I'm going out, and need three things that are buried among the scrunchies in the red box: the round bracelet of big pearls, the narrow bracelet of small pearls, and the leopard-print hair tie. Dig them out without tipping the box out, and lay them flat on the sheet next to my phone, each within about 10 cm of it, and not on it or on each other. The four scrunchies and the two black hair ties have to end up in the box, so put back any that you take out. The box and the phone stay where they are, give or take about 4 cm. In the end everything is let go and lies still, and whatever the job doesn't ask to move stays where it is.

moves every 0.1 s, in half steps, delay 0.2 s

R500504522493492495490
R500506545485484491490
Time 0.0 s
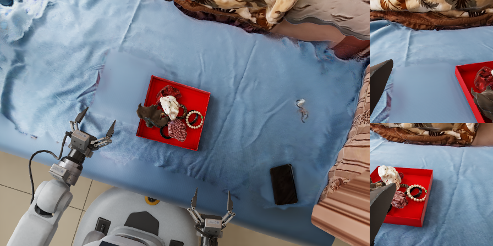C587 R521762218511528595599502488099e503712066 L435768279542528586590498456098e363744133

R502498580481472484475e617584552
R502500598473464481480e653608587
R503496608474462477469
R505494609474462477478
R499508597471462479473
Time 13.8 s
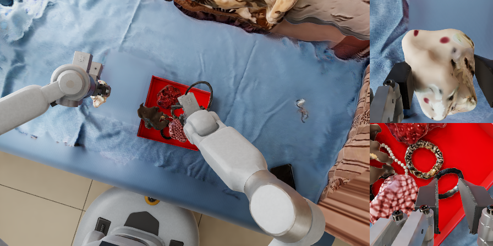C587 R503797281490597524591499541022e550658216 L430783298502600510598500479053e351690247

hold
hold
hold
hold
hold
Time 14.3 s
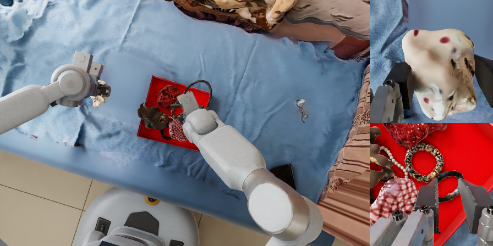C587 R503798282490597524591499541022e550659217 L430783298502600509598500479053e351689247

hold
hold
hold
R495526507
R489552514
R487580518
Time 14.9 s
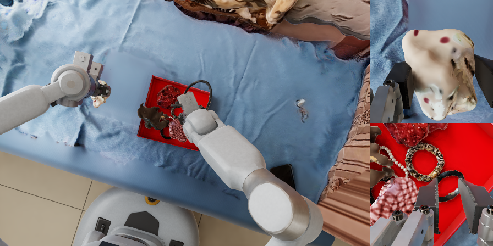C587 R503799282490597524591499541022e549662218 L430783298502600509598500479053e351688247

R490594521
R498586512e492586509 L500500500500500500460
R503568507e502574498 L500500500500500500460
R503542507 L500500500500500500460
R501528506
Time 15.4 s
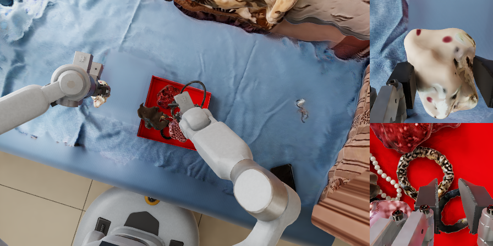C587 R500817284490597523591499542022e545675221 L430783298502600509598500479049e351688247

R497512506502500500478
R497504504500500500478
R498502500500500500486
R498500500500500500495
R498500500500500500495
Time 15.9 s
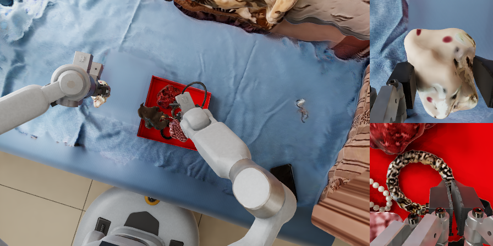C587 R501822285490597524591499541006e545681221 L430783298502600509598500479049e351688247

R498502500500500500495
R502476500
R504450501
R511412504
R514390503e544428471
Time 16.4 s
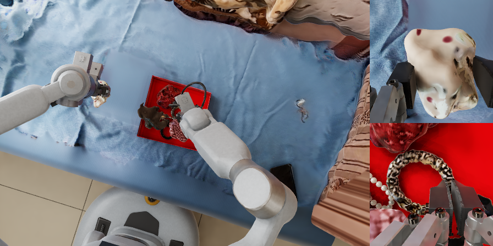C587 R500820285490597523591500541006e546679221 L430783298502600509598500479049e351688247

R512388502e540426469
R508398499
R504424499
R506444499
R502472498e494466497
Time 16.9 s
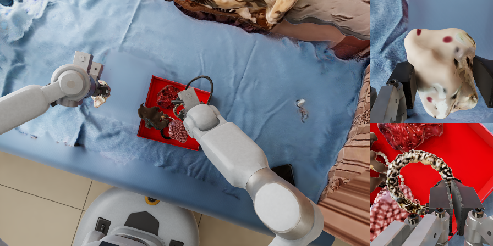C587 R504795285490597524591499541006e553663215 L430783298502600509598500479049e351688247

R502488502e491478503
hold
hold
hold
hold
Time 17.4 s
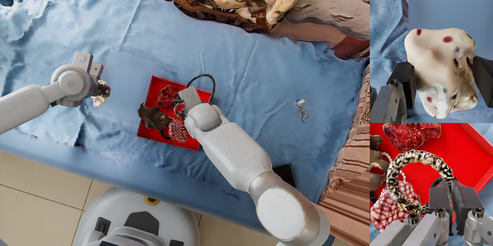C587 R504791284490597524591499541006e554658213 L430783298502600509598500479049e351688247

R518500479
R538502458
R568506427500504500495
R582508407e558470437 Le503478505
R588510394498504500495e562470428 L531502498499502494490e516480513
R589508392498504500495 L562500497498506489490
R588508394 L603504490495512485490
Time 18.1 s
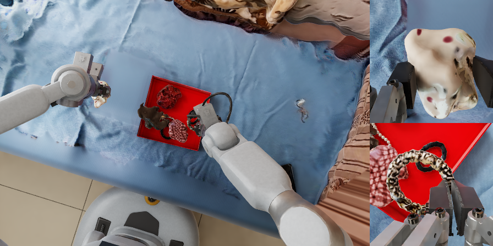C587 R518792270490596525592499539006e564654203 L431783298503600509598499479049e353687248

R587508392498506502495 L626506488493514481490
R586508394498506502495 L639506487494514477490
R586508396 L634506490494514479490
R586510396500506500495 L636506488494514479490
R588510396500508500495 L636506490494514479490
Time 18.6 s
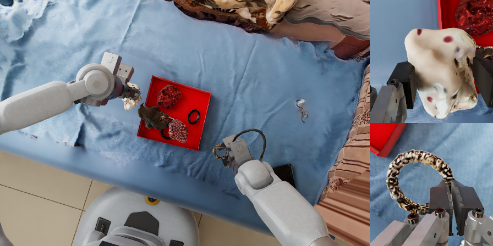C587 R540794245491596525593499536006e578651181 L460784294521598503593482468049e365690255

R586512396498506502495e535510374 L634510490492514478490
R588514398e528518369 L634512492492514478490
R587528402500506500495 L618540499497512483490
R587540404500506500495 L604566507498508487490
R581558411 L573606501497502495490e594540499
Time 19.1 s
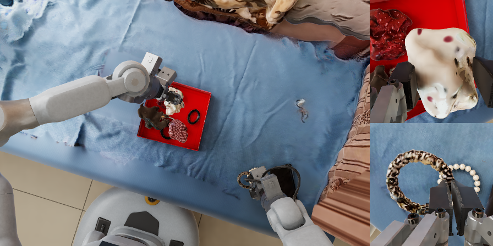C587 R562797220491597525594500534006e587653152 L497785290540591493582461458049e386694261

R577570421e508548445 L543624510e585548491
R553576445e511568453 L512618514
R528574469 L500600512
R511554494 L493568515
R510538500 L494548509
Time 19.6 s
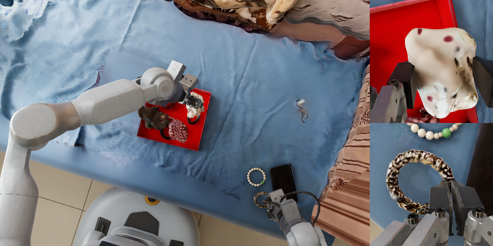C587 R577812202492597524595500532006e589662138 L513810289544589491579457456048e406704260

R506520501500500498514 L494524509500500500524e518492501
R504506499500500498513 L489516506502500502525e513482504
R502500500500502500510 L483512503501502504522
L495502503502500502507
L497498506
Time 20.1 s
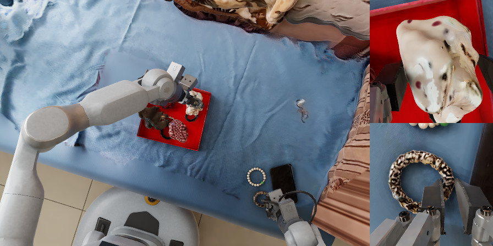C587 R578819202492597525595500532016e590667141 L512818290544589491579457457068e411706259

L497498504
hold
hold
hold
hold
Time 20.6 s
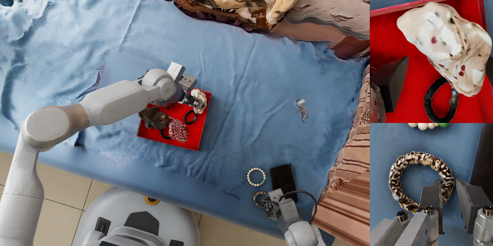C587 R578819202492597525595500531017e590666141 L512818290543590491579458456072e411704259

R500474500 L498472502502504502500
R500448500 L495446503503510505500
R489414514502496500500 L492410501508522510507
R482394523498494500500e480384543 L483394495512530514507
R486428520 L489430496509522508505
R499474504498494498500 L494478499503508505500
R494504489 L492512490e508494499
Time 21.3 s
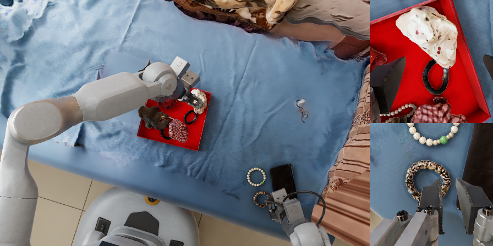C587 R577802204492597524595500532017e588655137 L510801290536593491575465443078e411689263

L501504496
hold
hold
hold
hold
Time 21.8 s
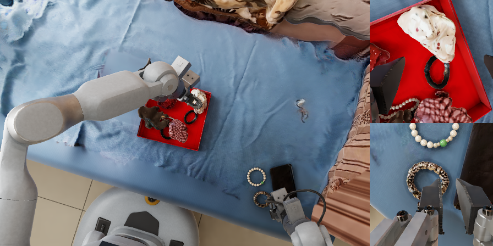C587 R577801204492597523594500534017e587651141 L509800290535593490574467442078e414683263

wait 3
R486492522500498500514 L489492496504512503510
R471484546498498500514 L479482492507524505510
R446470582498492498508 L463468489513540508507
R432464604498486498500 L454464486514550511500
R420460614500476500500e488486599 L447468480514552511500
R421464612498470498500 L447472478515554509500
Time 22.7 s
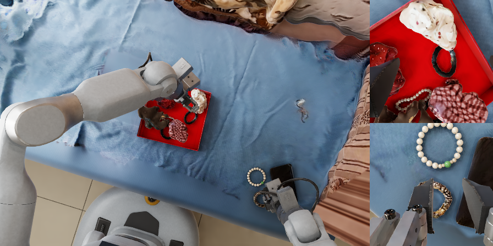C587 R569796217492598520593500538030e586650150 L503795288528595489558474423088e416671262

R421466608496464497500 L446480472513554506500
R421466608496460497500 L447482470511552506500
R434470596496462497500 L447488468511552504500
R442474585499464496500 L447492468512554502500
R458480563498474498505 L444498463510554502500
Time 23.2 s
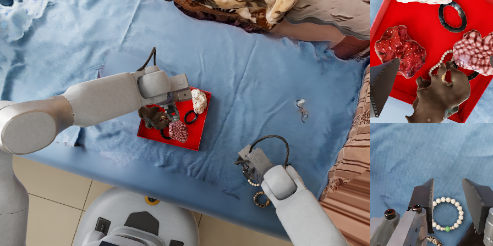C587 R551789240488598515579500562030e580646174 L492790283518598491520487403088e416658260

R469484547500482498505e459480556 L444500461510554502500
R489492526500492498500e471482535 L449500466508546501500
R499496508 L455500467506540501500e464488499
R504500503 L467500478506530501500e460502505
L480500478502522500500
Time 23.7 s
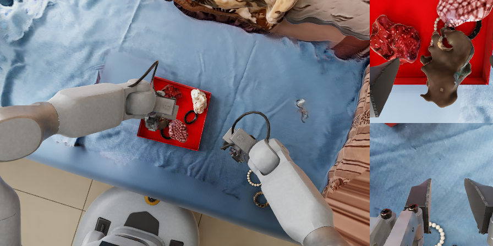C587 R542785251487599512566500575034e571642189 L479790276514599494474498403088e412649258

L493500484500512500500
Re491492506 L496498497
Re491492506
hold
hold
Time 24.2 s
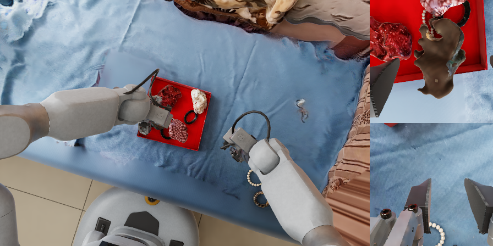C587 R542785251487599512567500575034e570641190 L475790273512599494462499407088e408649258

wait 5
L500528498500498500500
L502558498500496500500
L501596494500494500500e499590526
L505612497500494500500e497612526
L503604496
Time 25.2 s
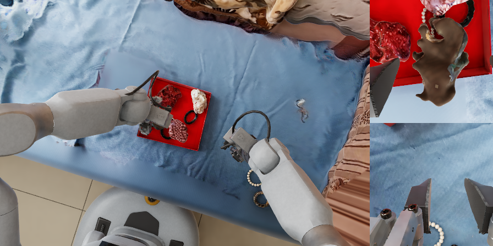C587 R542785251488599512567500575034e569641190 L475797273513599495463500407088e409654260

L504582503
L505558507
L501546504e493552503
L503522505500500500460e487534502
L502508500500498500460
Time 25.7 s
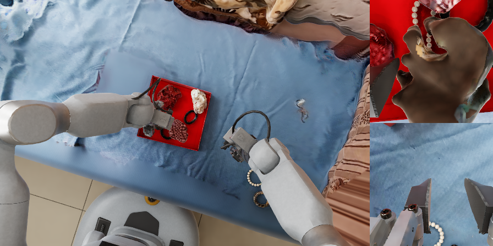C587 R542785251488599512567500575034e569641190 L475818272512599495465499406088e410673263

L503500505500498500460
L502500502500498500460
L502500500500500500460
L500500500500500500460
L500474500
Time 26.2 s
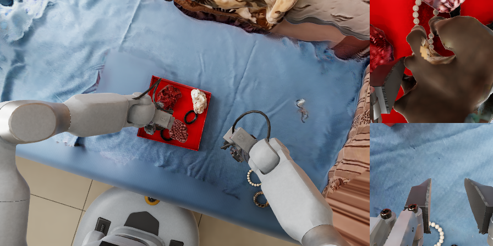C587 R542785251488599512567500575034e569641190 L476820272513599495466499406076e409676264

L500448500
L504410503
L501394496
L503394496e463430491
L501406494e468438488
